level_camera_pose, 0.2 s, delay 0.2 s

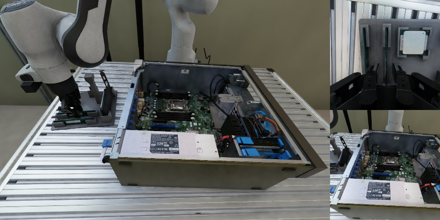R -309 412 374, 0 100 0, -16 0 99, 26. Camera 453, 4 72 69, 100 -5 0
R423603343500600500484500599026

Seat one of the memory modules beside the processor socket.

R423603343500600500484500599000
